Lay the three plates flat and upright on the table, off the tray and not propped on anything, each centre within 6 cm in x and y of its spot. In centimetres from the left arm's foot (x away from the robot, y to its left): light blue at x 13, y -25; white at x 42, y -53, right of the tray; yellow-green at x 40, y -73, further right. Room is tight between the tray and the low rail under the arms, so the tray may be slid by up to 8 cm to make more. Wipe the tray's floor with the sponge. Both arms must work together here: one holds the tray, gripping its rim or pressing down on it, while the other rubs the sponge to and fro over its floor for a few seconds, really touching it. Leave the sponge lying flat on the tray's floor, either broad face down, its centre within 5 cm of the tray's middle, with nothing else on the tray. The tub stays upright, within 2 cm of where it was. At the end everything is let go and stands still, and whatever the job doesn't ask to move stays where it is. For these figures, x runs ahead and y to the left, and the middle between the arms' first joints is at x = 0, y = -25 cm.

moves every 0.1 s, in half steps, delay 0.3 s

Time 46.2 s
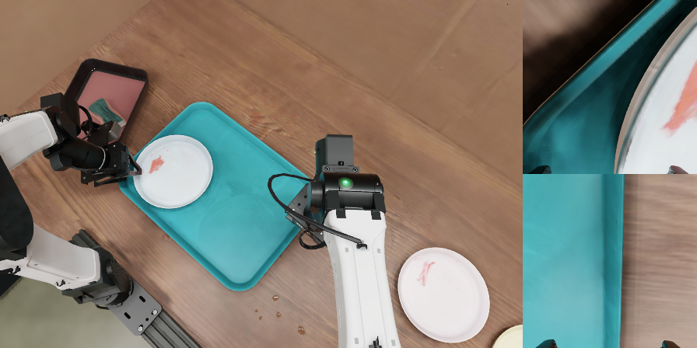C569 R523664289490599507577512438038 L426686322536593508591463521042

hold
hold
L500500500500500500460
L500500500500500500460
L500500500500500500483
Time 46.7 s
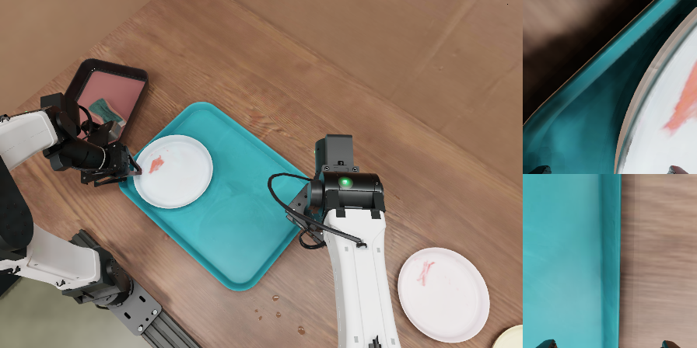C569 R523664289491599507577512437038 L426686322536593508591463521042

hold
hold
hold
R498512500 L498492502
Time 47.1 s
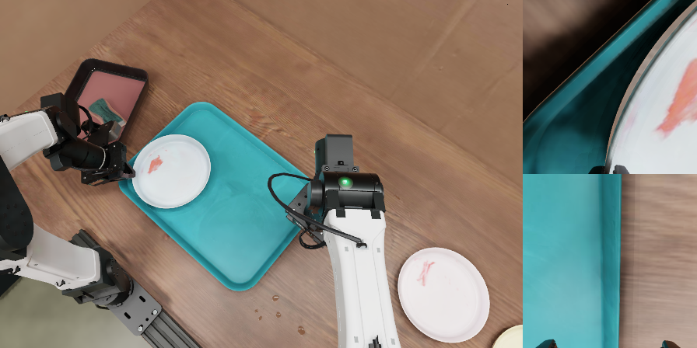C569 R523664289491599507577512437038 L426686322536593508590463521004

R496526502 L498484506
R494554502 L497470512
R490584493 L497458520
R491586481488500501500 L494456532508500503496
R493582480488502501500 L492446532510500503496
R495570486492502499500 L494438524510500503496
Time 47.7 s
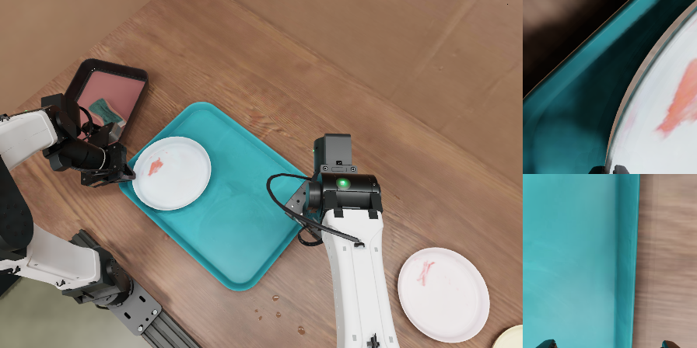C569 R523667292491599512577515438038 L427685321537593505590463522004

R495556486494502500500 L492442526512500503496
R495552482492500499500 L492446528514500503496
R497550482492500499500 L494450524512500503496
R499548484494500500500 L495452520510500503496
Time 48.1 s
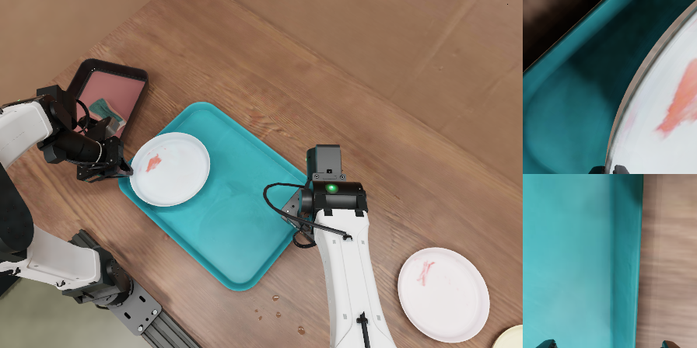C569 R522677293490599510577514438038 L427680322537593504590463523004

R499546482492500499500 L495454522512500503496
R499538480492500499500 L494460524512500503496
R499536482494502500500 L495468522512500503496
R499534482 L495472520510500503496
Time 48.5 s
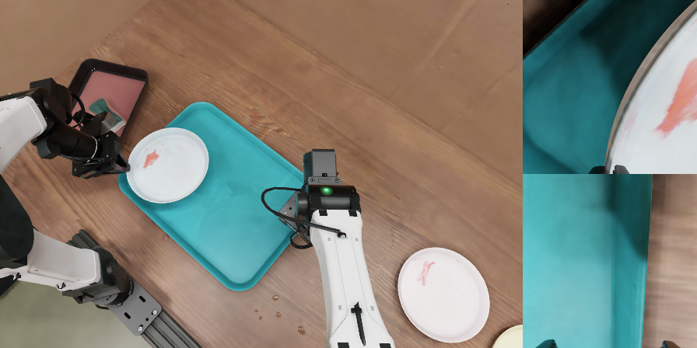C569 R521682293490599510577513438038 L427676322537593504590463523004

R499538482494500500500 L495472520510500503496
R499538482492500499500 L495472520510500503496
R499534480492500499500 L495472520510500503496
R499528480492500499500 L497478516510500503496
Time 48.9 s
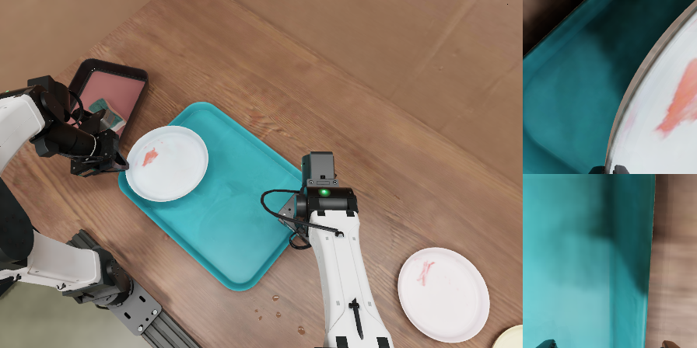C569 R521684293490599510577514438038 L427675322537593504590463523004

R499522482 L499486508
R499520482 L500494502
R501520482
R501520482
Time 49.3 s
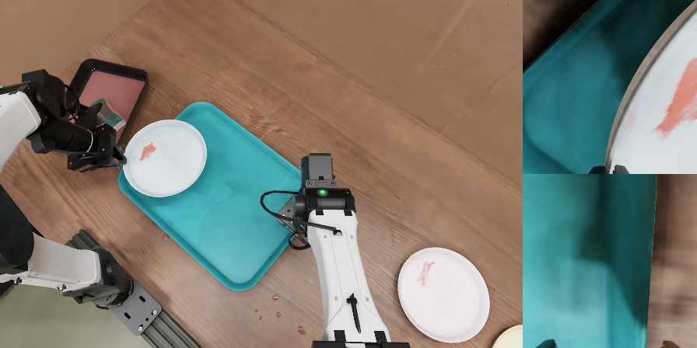C569 R521686293490599509577513438038 L426672325536593508591463521004

R501516486
R501510490
R500504496
hold
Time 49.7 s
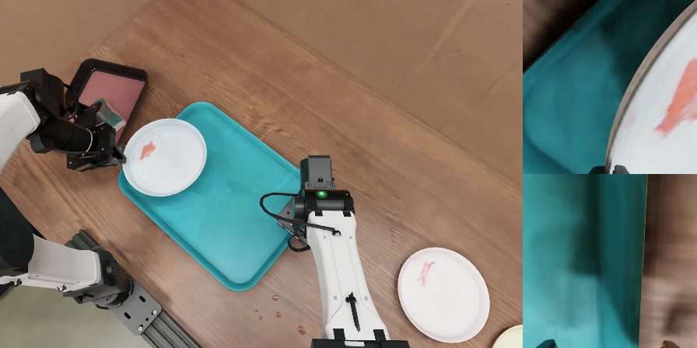C569 R520688292490599507577512437038 L426672325536593509591463521004

hold
hold
R500500500502500500462
R500500500502500500462
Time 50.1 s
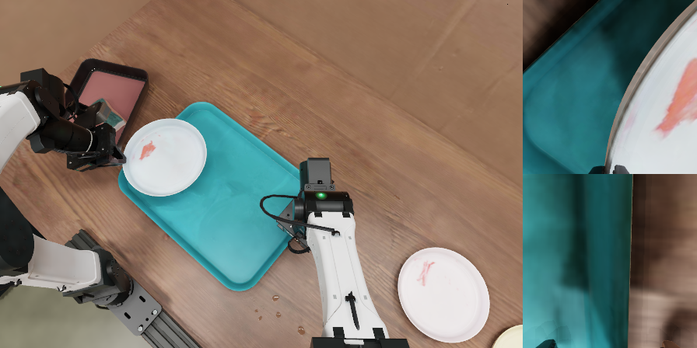C569 R521689291491599506577511437038 L426672325536593509591463521004

R500498498500500500487
R502498498500500500489
R502498498500500500489
R502498498500500500489
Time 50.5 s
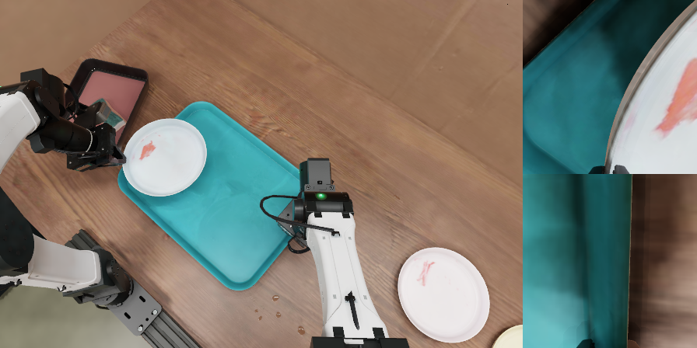C569 R520689291490599507577512437011 L426672325536593509591463521004

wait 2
L509500491500504500496
L519500479500508500496
L537502456498516500496
L552510433496522498496
L551518427492522497496
L553518425494524498496
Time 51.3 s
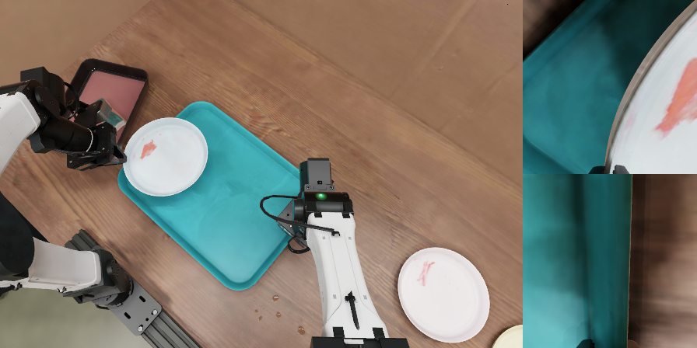C569 R520689291490599507577512437011 L427670325535593510591463518004

L555518423494526500496
L560516418494528500496
L540516436494520500496
L538520436492518499496
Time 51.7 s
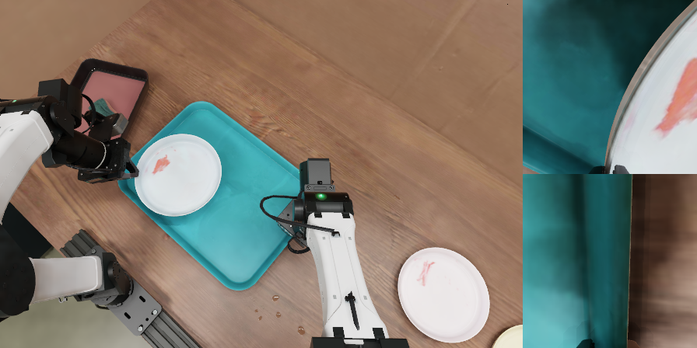C569 R520689291490599507577512437011 L436669315536593506593463508004

L545522431490520499496
L556520417490524499496
L538518436490514499496
L536518436490512501496
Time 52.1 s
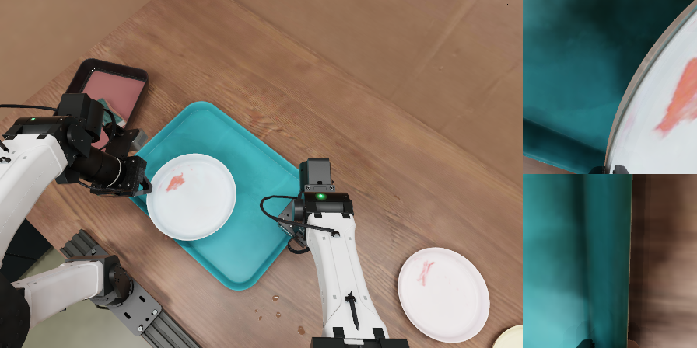C569 R520689291490599507577512437011 L444669306537593502593463494004

L543522431490516501496
L549522419490520503496
L532520438490512503496
L530520442490508503496
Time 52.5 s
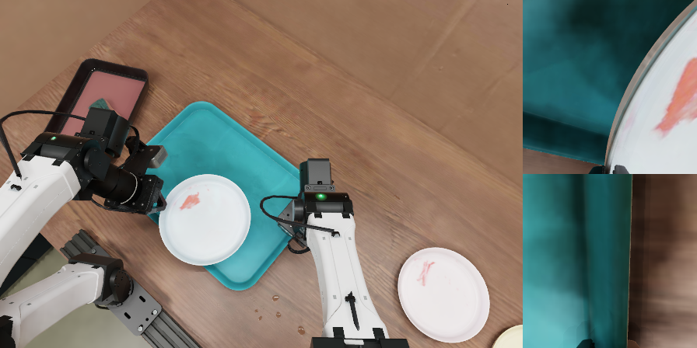C569 R520689291490599507577512437011 L453669297537593498591463482004

L536522436490512505496
L545524425490516505496
L528524446491508507496
L523526447491506509496
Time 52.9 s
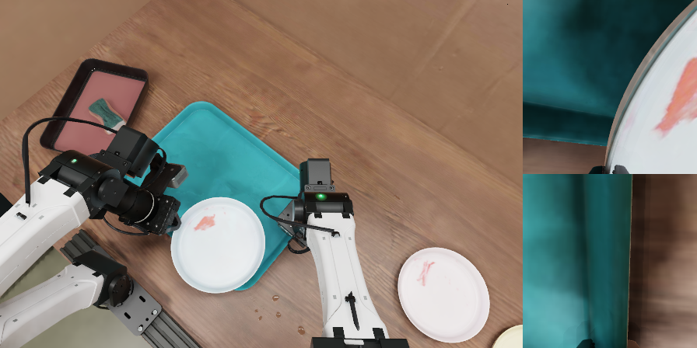C569 R520689291490599507577512437011 L461668288538592492587462470004

L530526444493510510496
L536526434495514512496
L519526453495506512496
L519528455495504514496
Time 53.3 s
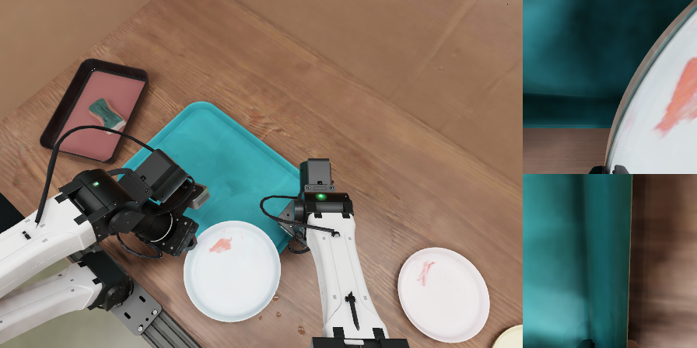C569 R520689291490599507577512437011 L470668278538592487582460460004

L527530452497508514496
L536528442499514512496
L523524461499508512496
L522524471501504510496
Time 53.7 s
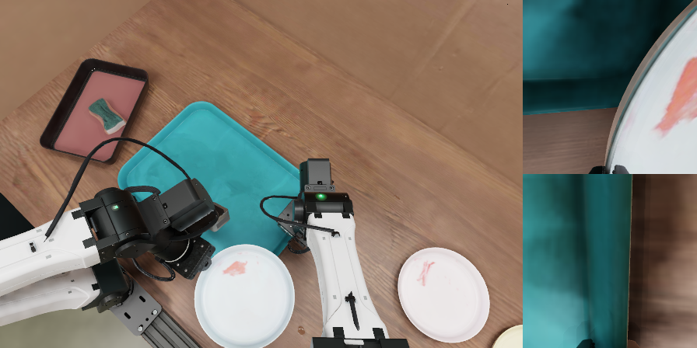C569 R520689291490599507577512437011 L477668268537591482577459451004

L530520478506506504496
L530520478506508504496
L525520484506506506496
L521518489506504504497
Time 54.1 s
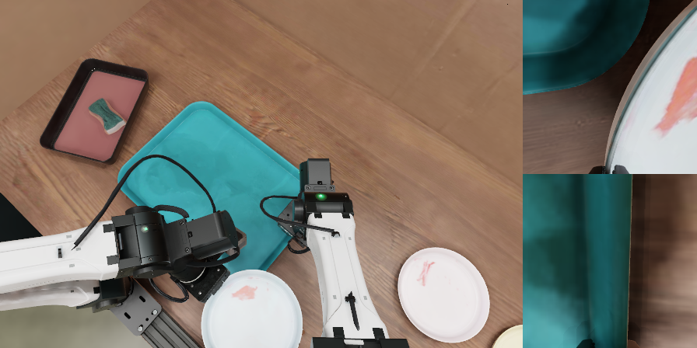C569 R520689291490599507577512437011 L482671259531592476574461445004

L518516493506502502497
L512512499
L512512501506500504497
L514514501506502504497
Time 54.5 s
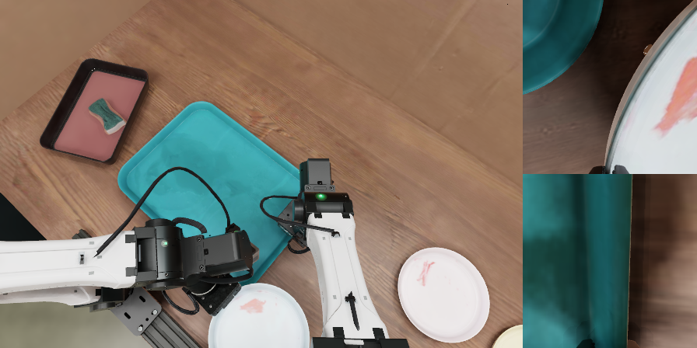C569 R520689291490599507577512437011 L486673255529592475571462441004

L516516499506504502497
L514516497506504502497
L512514499506502502497
L510512503
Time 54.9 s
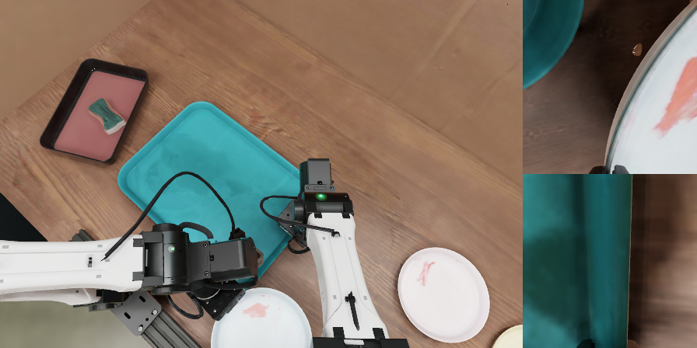C569 R520689291490599507577512437011 L488674253528592474570462440004

L508510507
L505510508
L505510508
L505510508
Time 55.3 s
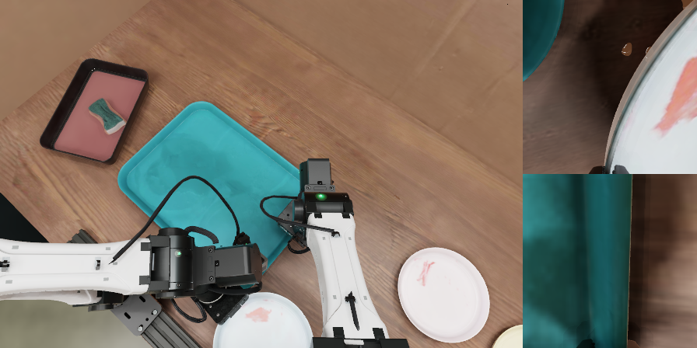C569 R520689291490599507577512437011 L489675252527593474569462438004

L505510508
L503508508
L502504506
L502502504
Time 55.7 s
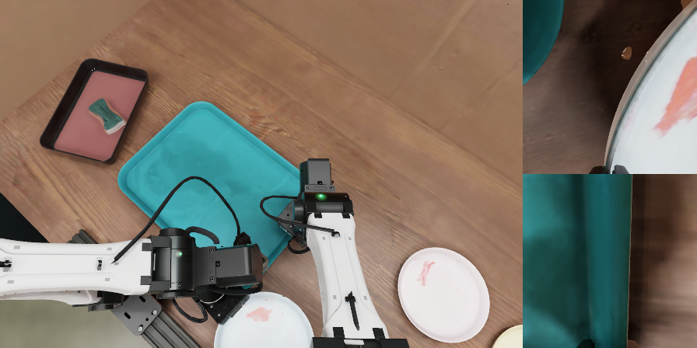C569 R520689291490599507577512437011 L489675252527593474569463438004

hold
hold
hold
hold
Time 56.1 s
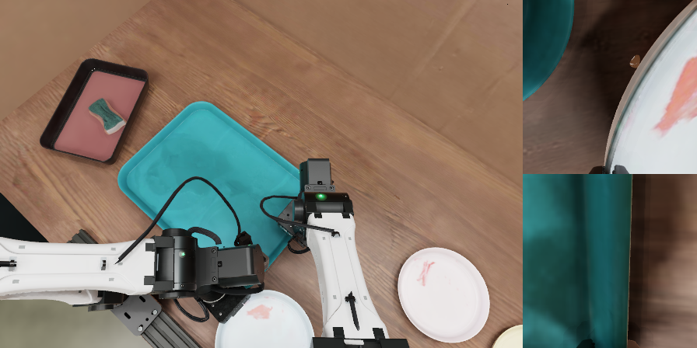C569 R520689291490599507577512437011 L489676253527593476570464438004

R500502500 L498506496500496500497
R500504500 L496514494500490500497
L489526491498486502497
R500504498 L477540490498482506497
R500504498 L466540492499484508497
R500504498 L468538494499488508497
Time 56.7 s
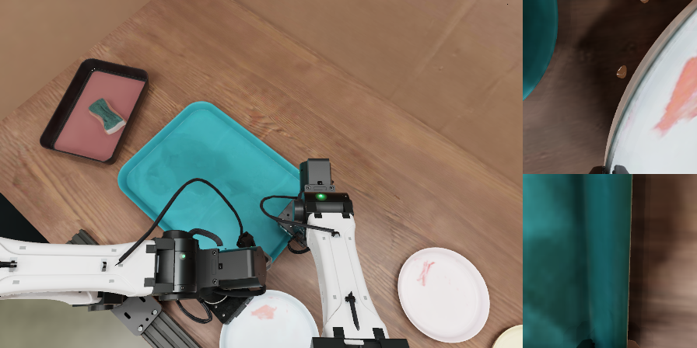C569 R520689291490599507577512437011 L492676252530593477570462439004

L474532498500492506497
R500504498 L476532500500496506497
R500504498 L474534498499498508497
L474538498499498508497
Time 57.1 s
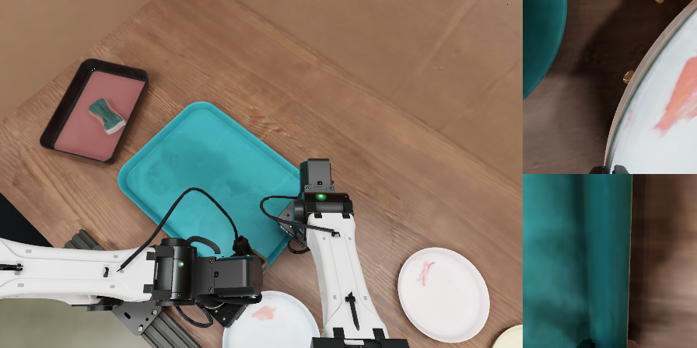C569 R520689291490599507577512437011 L491679251532592478574462444004

L472534498499498510497
L470534498499500510497
L472532498499500510497
L472530498501500510497
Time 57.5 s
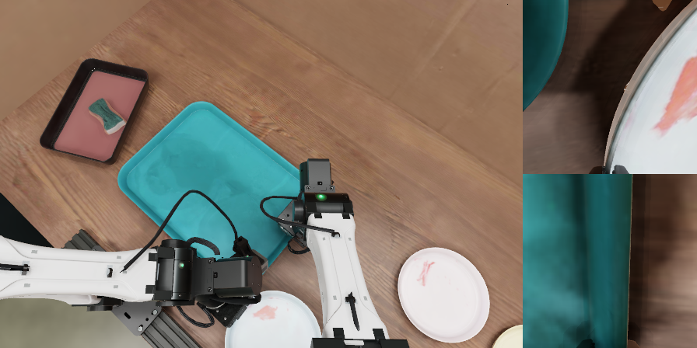C569 R520689291490599507577512437011 L491681251533592479574461445004

L472526498501500510497
L474522498499500508497
L474522500499500508497
L474522500499500508497
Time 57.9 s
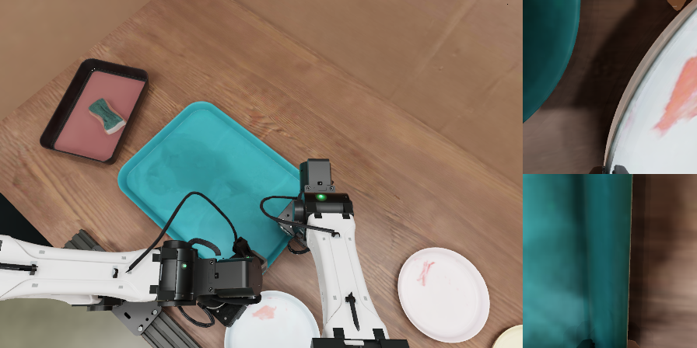C569 R520689291490599507577512437011 L491683251532592479574461445004

L472522500499500508497
L478516501500500506497
L488508499
L496504500
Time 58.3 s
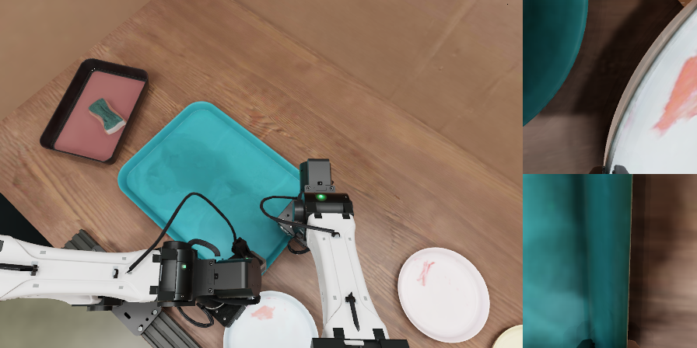C569 R520689291490599507577512437011 L490684251531593479575462445004

hold
hold
L496502500500500500527
L496502500500500500527
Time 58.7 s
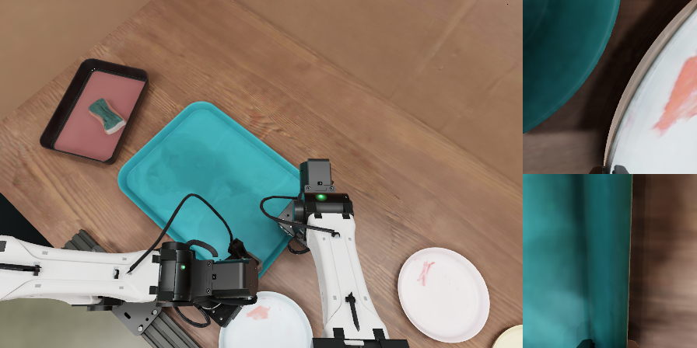C569 R520689291490599507577512437011 L488686251530593479575463445004

L498500500500500500517
L504496500
L504496500
L504496500
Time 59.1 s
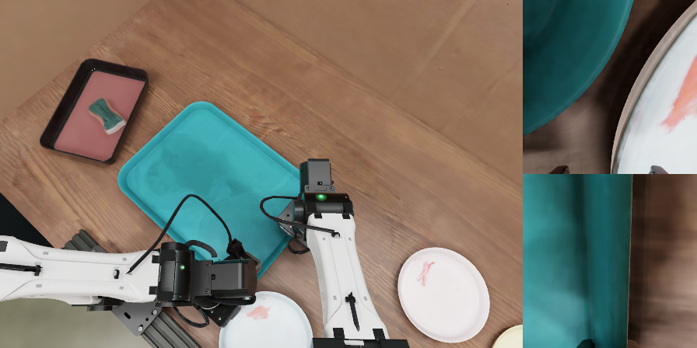C569 R520689291490599507577512437011 L487686251529593479576464445029

L506490500500500498526
L510484499500500498526
L514474499500500500512
L522466499
L532448500
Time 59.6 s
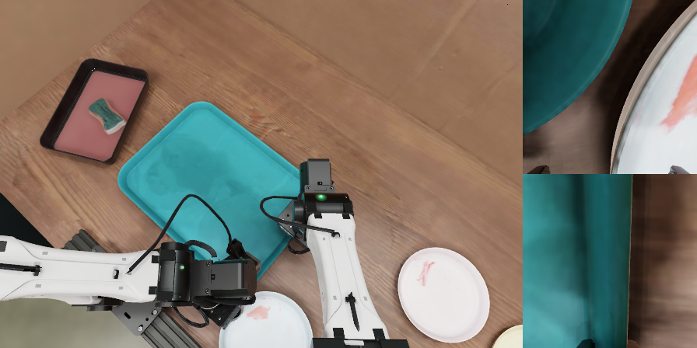C569 R520689291490599507577512437011 L487686251529593479576464445049

L534438498500500494500
L515420515502490496500
L500406532504480498500
L485418551506472498517
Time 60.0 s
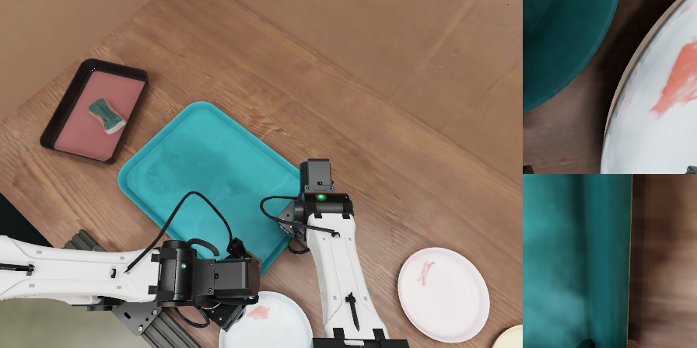C569 R520689291490599507577512437011 L487683251526594478577466445054

L482438567508468497517
L471456574508470501508
L482468555506480500500
L482474555506482498500
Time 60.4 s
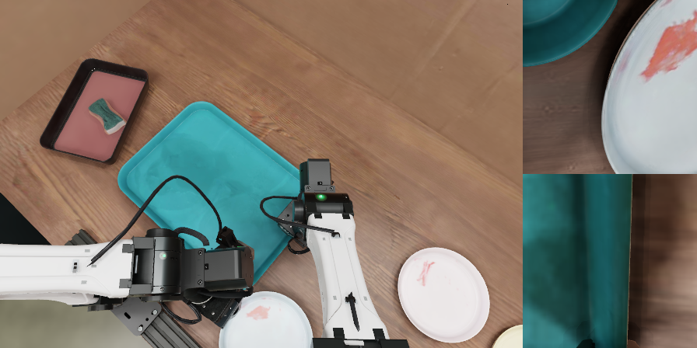C569 R520689291490599507577512437011 L484671255525595482582469452067

L474478562508484501500
L461480574508482501500
L474482556508490499500
L474482556508492501500
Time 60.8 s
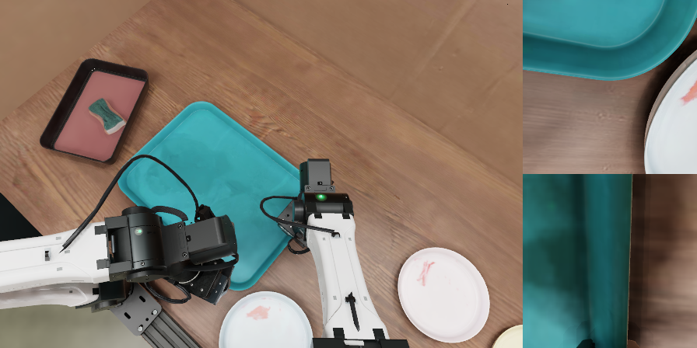C569 R520689291490599507577512437011 L477668264524596487590473465071

L466484562508488503500
L457480573510484503500
L472480556510492501500
L472480558510494501500
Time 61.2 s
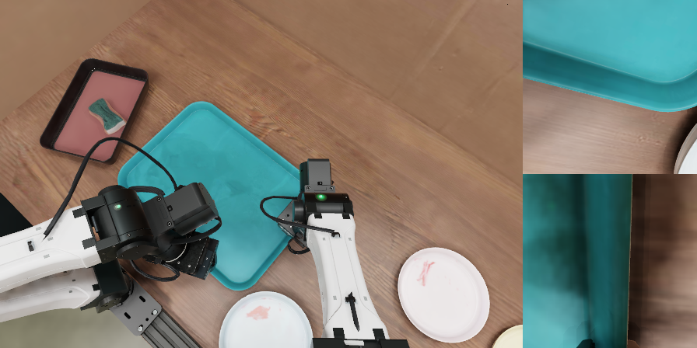C569 R520689291490599507577512437011 L470667273523597491594476475071

L464480566510490503500
L453480575510486505500
L466482558508494505500
L466484560508494505500
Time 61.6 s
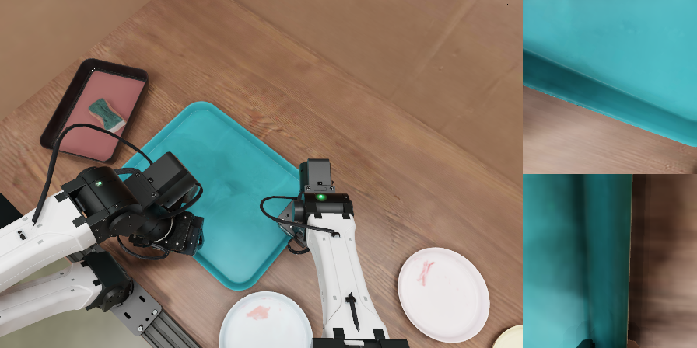C569 R520689291490599507577512437011 L463666282521598496597478486071

L460486566506490506500
L449484577507486509500
L462484558508492507500
L460486558508492507500
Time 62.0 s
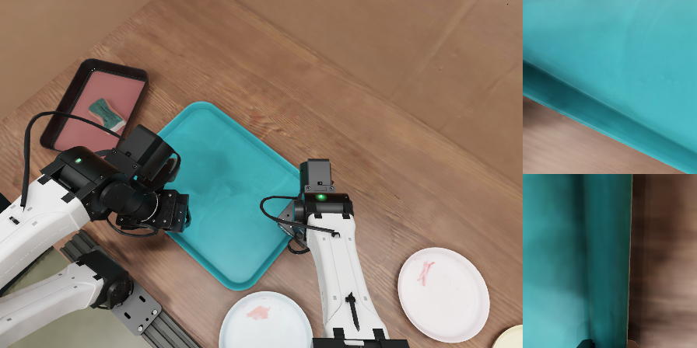C569 R520689291490599507577512437011 L456665292520598501598480495071

L456482567508488507500
L447482579507484509500
L460486564508490507500
L458486565510490507500
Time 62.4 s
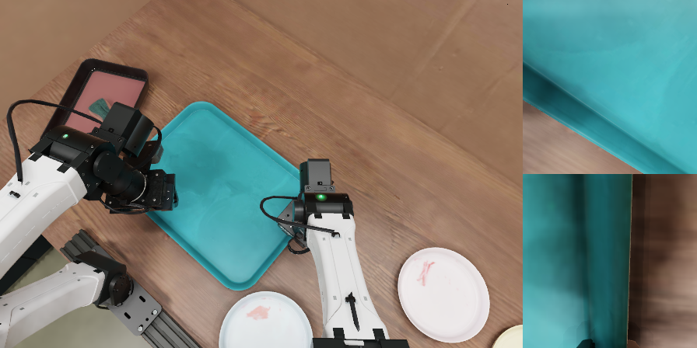C569 R520689291490599507577512437011 L449664300516599503599484505071

L453484571509486509500
L444484583509482509500
L456486563507488509500
L454486563505486508500
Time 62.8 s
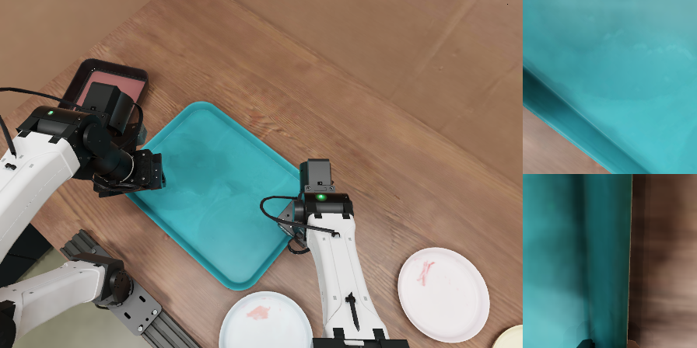C569 R520689291490599507577512437011 L442664309512599506598487514071

L449486569507484509500
L439486582507480511500
L452488561505486508500
L452488563505484508500
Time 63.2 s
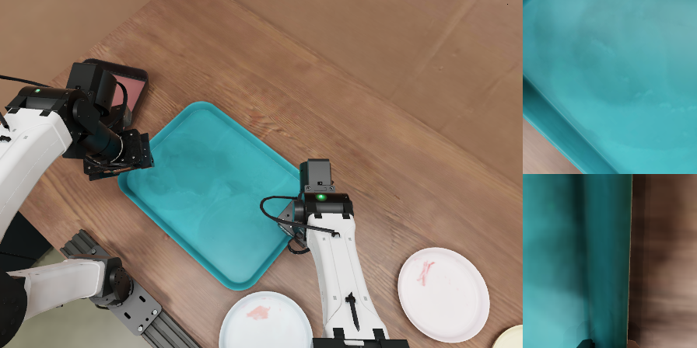C569 R520689291490599507577512437011 L435663319508599509597490524071

L445486569507482509500
L437486582507476511500
L450490561505480508500
L448490561505480508500
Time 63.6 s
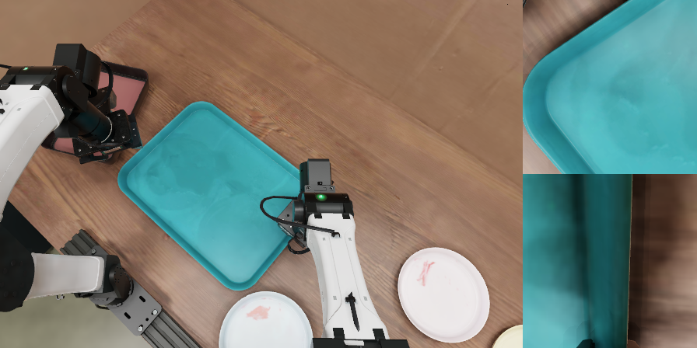C569 R520689291490599507577512437011 L428662328503599511594493532071

L444488566505476508500
L435488578507474511500
L448492561505478508500
L450492553503480508500
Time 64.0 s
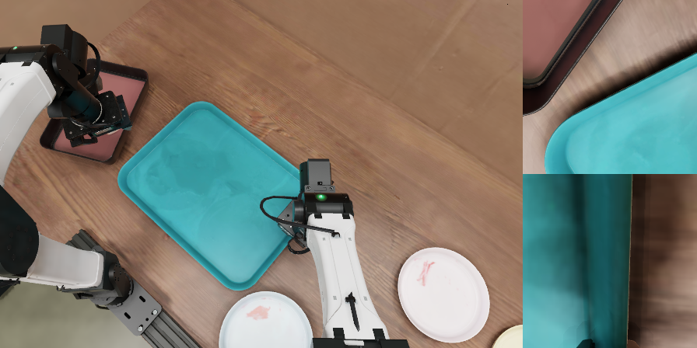C569 R520689291490599507577512437011 L421661338499599514591496541071

L455492551504480506500
L455492549504480506500
L459496539502482506500
L464496532502484506500
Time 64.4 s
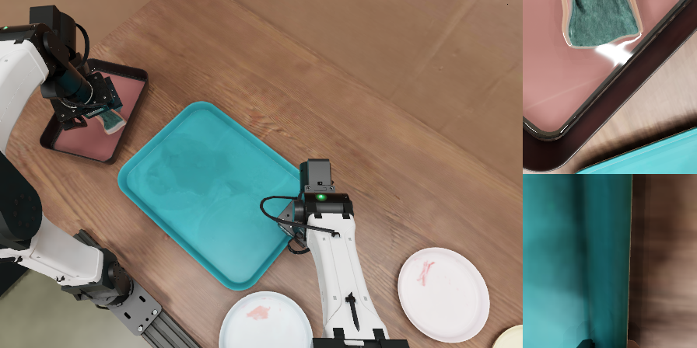C569 R520689291490599507577512437011 L414660347494599516587498549071

L466496528502486504500
L473496520500490504500
L475496518500490504500
L477498519500490504500
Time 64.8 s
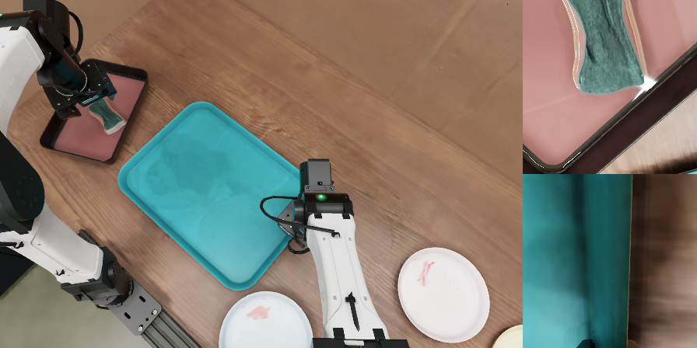C569 R520689291490599507577512437011 L410660352491598517584499555071

L475498520500490504500
L473498520500490504500
L473498518500490502500
L477500515500492502500
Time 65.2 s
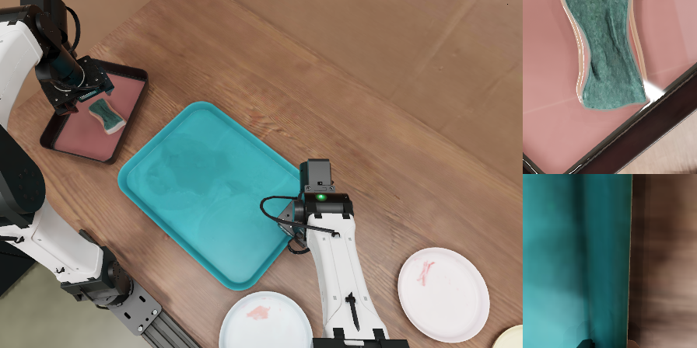C569 R520689291490599507577512437011 L408659354489598517582499557071

L481500511500494502500
L483500509500494502500
L483500509500494502500
L485500509
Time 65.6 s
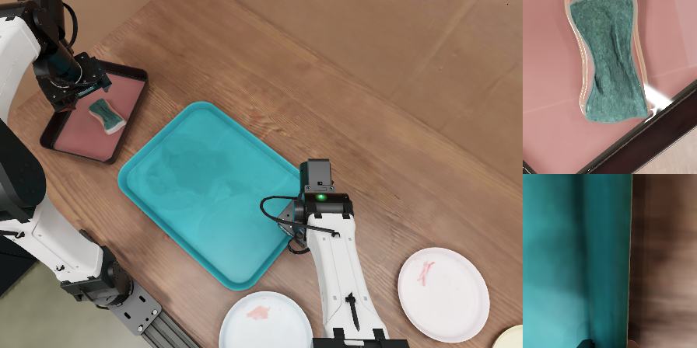C569 R520689291490599507577512437011 L406659356489598517581499559071

L485500509
L488500505
L492500501
L496500502
hold
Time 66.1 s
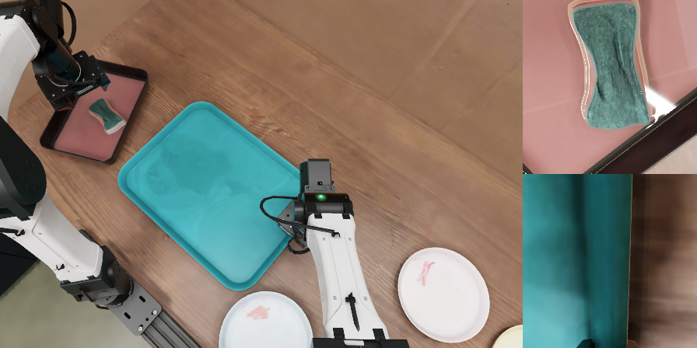C569 R520689291490599507577512437011 L405659357488598517580500560071

hold
hold
hold
hold
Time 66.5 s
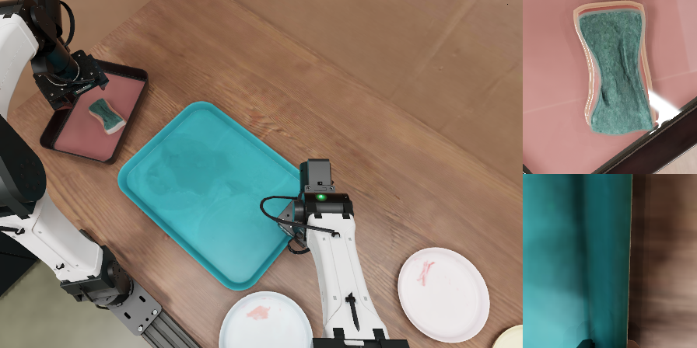C569 R520689291490599507577512437011 L404659357487598516579500561071

L500510502500498500500
L498522504500494500500
L497550512500486500500
L495576514498480500500
L500576500494482498500
L501582492490482497500
L500576496494484500500
L502560494496488500500
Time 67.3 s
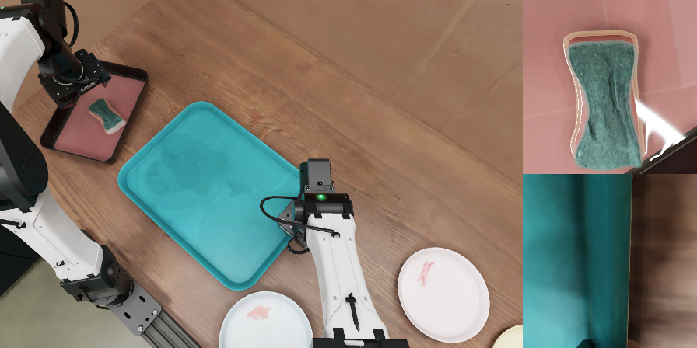C569 R520689291490599507577512437011 L403665361485597518575499566071

L505562486492492499500
L503556488494494500500
L505550488494498500500
L505550484492500497500
